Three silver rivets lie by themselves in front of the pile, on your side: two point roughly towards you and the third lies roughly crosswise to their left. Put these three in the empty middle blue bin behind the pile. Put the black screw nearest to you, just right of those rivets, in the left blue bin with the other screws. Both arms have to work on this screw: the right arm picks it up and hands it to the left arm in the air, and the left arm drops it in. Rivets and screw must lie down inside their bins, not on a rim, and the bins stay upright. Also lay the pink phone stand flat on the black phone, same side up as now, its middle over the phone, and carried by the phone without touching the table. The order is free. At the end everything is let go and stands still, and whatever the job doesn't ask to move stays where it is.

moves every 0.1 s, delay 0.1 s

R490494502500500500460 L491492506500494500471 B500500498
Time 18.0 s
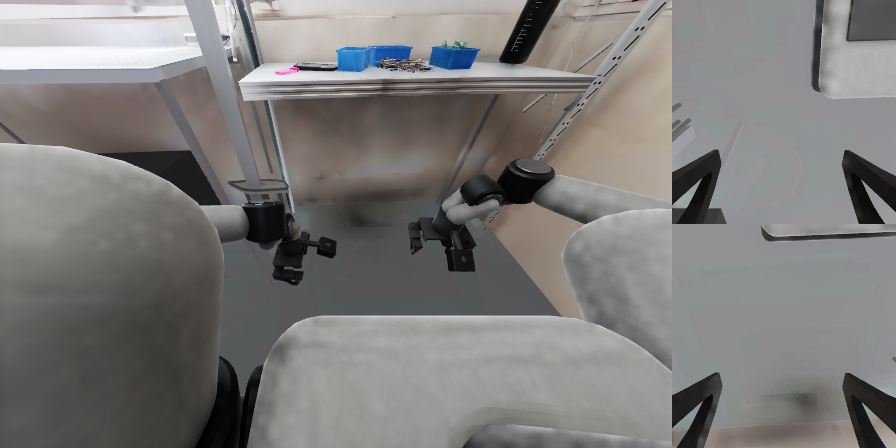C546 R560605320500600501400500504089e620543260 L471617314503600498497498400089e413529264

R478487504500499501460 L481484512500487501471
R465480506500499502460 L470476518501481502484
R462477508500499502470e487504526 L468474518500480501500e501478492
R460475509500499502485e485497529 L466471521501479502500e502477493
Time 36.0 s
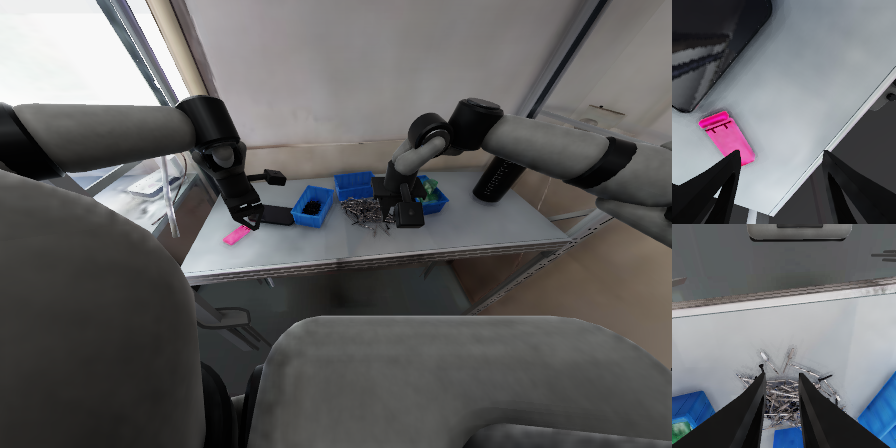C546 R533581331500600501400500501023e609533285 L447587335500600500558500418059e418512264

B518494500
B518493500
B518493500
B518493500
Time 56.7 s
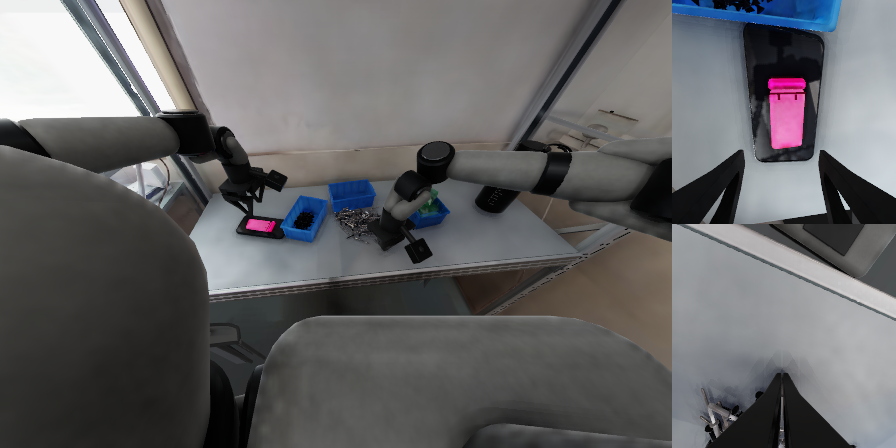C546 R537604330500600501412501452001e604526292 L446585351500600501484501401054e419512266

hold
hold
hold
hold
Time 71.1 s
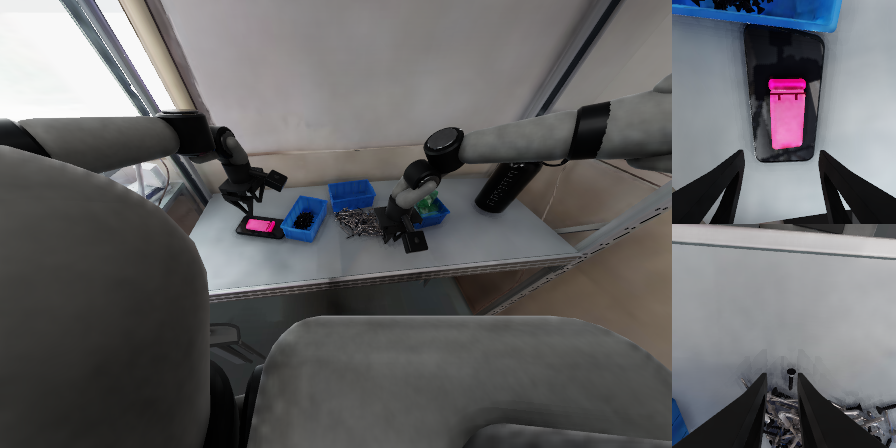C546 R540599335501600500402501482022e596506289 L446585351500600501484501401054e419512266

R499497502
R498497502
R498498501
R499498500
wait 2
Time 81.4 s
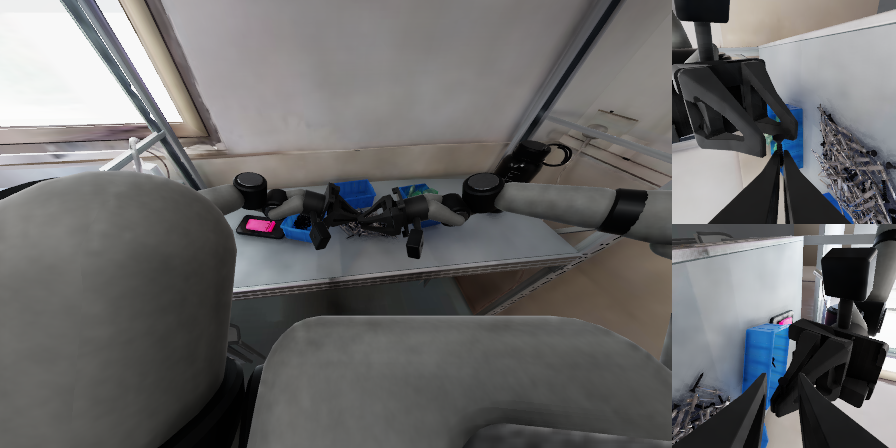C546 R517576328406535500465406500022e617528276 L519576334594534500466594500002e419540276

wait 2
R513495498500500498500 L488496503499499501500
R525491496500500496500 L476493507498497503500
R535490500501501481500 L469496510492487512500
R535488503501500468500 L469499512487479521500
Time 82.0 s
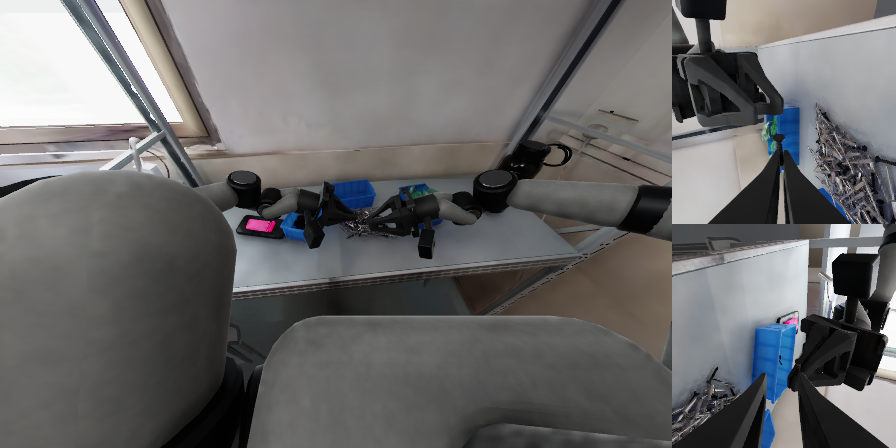C546 R523575327409542500458409501023e618524273 L514576335593538502463593494002e418536274

R533487504502499466500 L470501508485477524500
R531490504501500469500 L470499508485476523500
R518497501500501483500 L469501508485476523500
R505498500500500495500e502499498 L470501507485476523500
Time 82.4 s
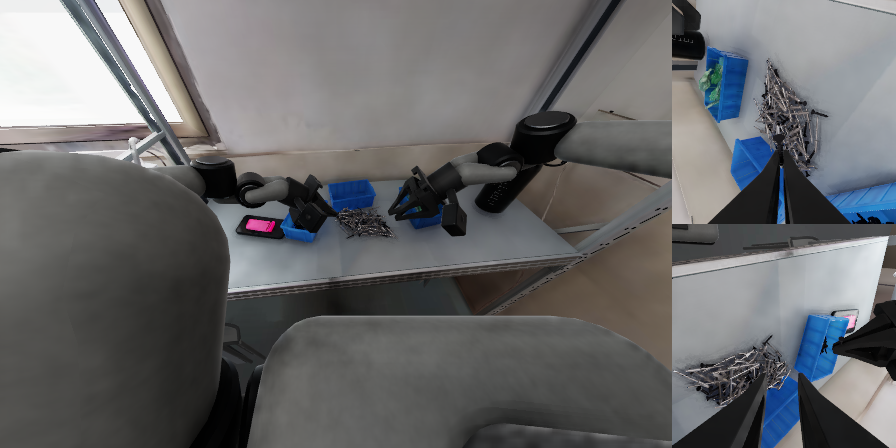C546 R535569329434575501425434499023e617511267 L502578339571568518443571458002e416519265

R501502499e503504500 L471500507484476523500
R501502499 L473500505484477523500
L474500505484477522500
L478500503484478521500
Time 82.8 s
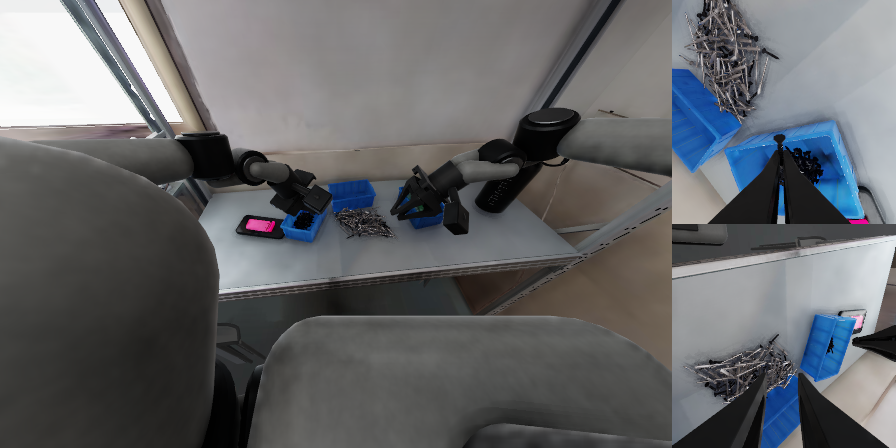C546 R536570329436577500423436500023e617511267 L488580342536591519447537424002e418512262

L482502503484478521500
L484505504484478522500e519499535
L488517505490487514500e514502527
L493523506497496506500
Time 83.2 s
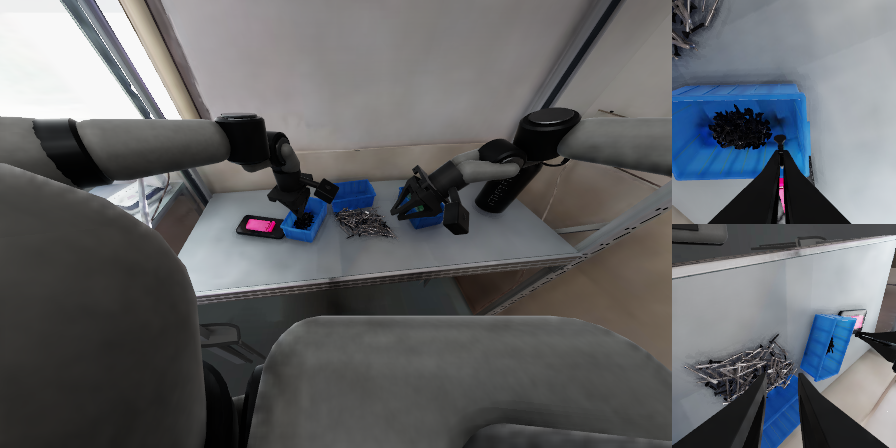C546 R536570329436577500423436500023e617511267 L479584342503600502468503405002e422513272

L495531503
L496539500
L501531500
L501524501
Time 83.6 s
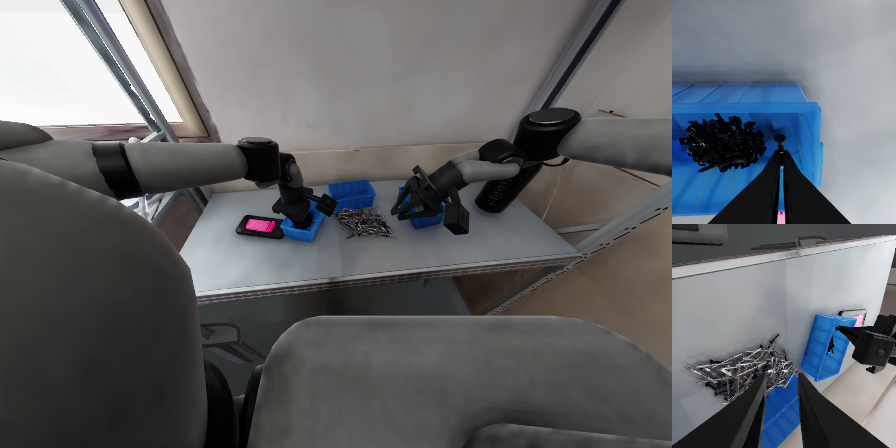C546 R536570329436577500423436500023e617511267 L477595343500600499470499405002e424517276

L500513502501499500514
L500505501501499500510
L500500502501500500505
hold
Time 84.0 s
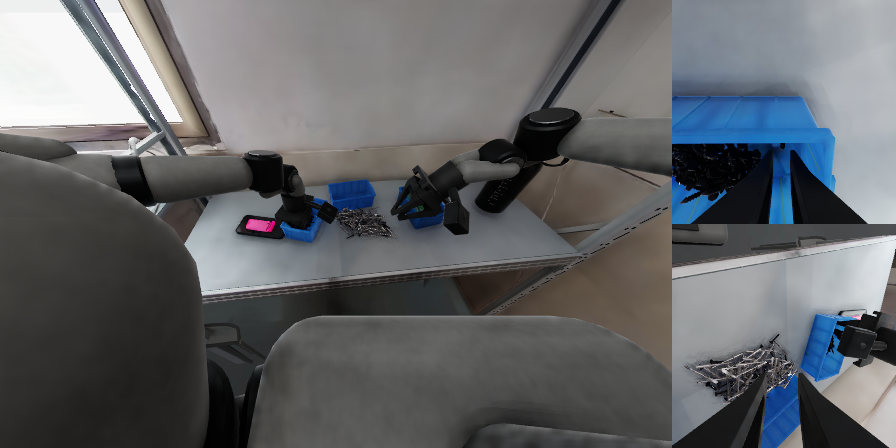C546 R536570329436577500423436500023e617511267 L477600343500600499470499405012e424519278

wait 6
L500489500
L500477500
L500462500
L500452500
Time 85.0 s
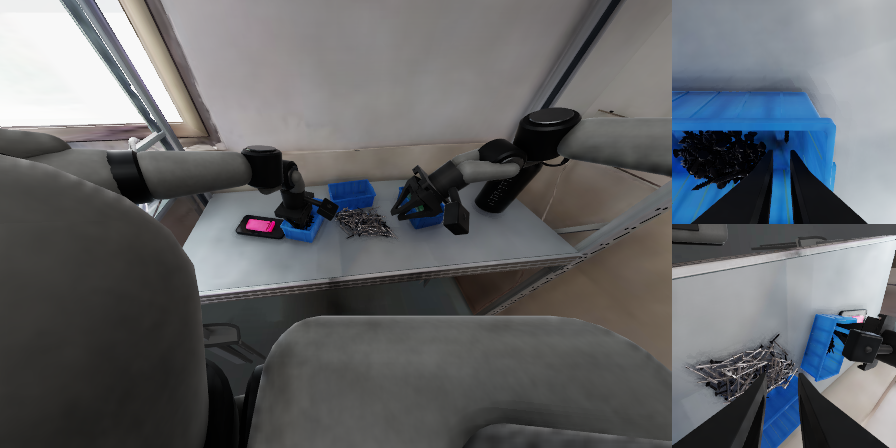C546 R536570329436577500423436500023e617511267 L477596344500600500470500404012e424517277

L500459498
L500469497
L500485495
L500493496
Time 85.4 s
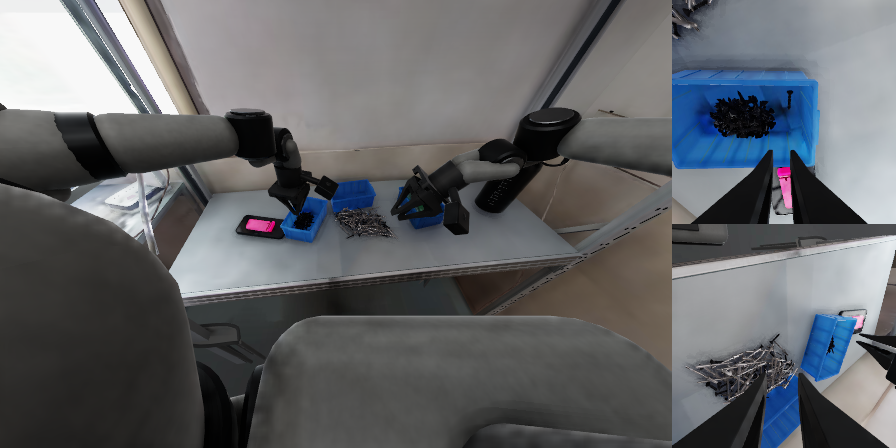C546 R536570329436577500423436500023e617511267 L477582345500600501471501404012e424512274

L501497496
L501498496
L501498496
L501498496
L501498497
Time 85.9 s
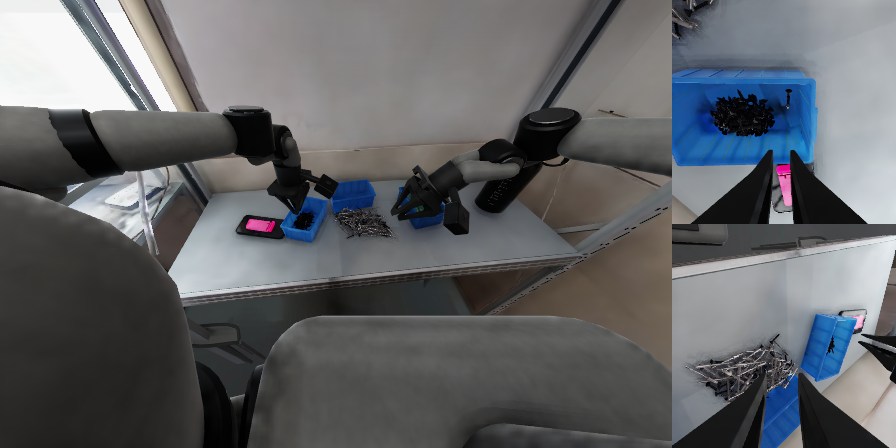C546 R536570329436577500423436500023e617511267 L477582344500600501471501404012e424511274

L500498499
L500498499
hold
hold
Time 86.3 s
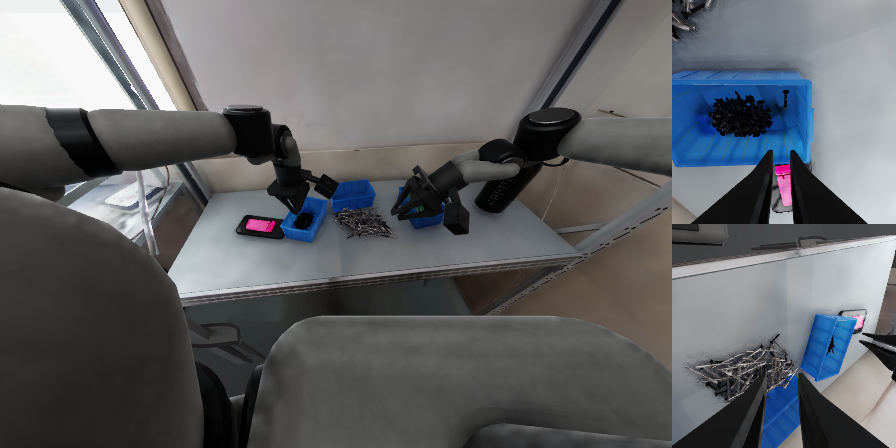C546 R536570329436577500423436500023e617511267 L477581344500600500470500405012e424511273

hold
hold
hold
hold
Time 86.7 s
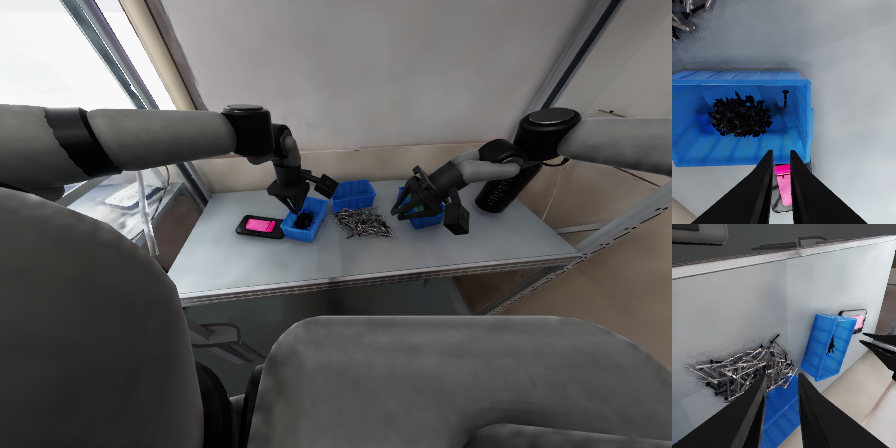C546 R536570329436577500423436500023e617511267 L477581344500600500470500405012e424511273

hold
hold
hold
hold
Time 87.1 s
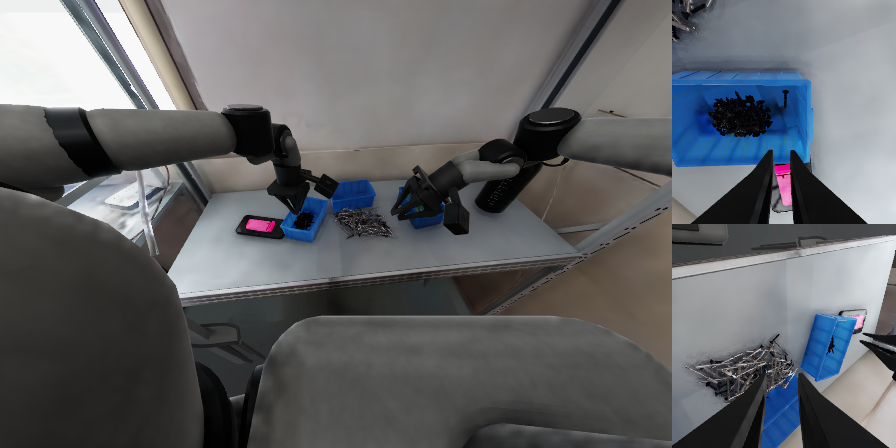C546 R536570329436577500423436500023e617511267 L477581344500600500470500405012e424511273

done
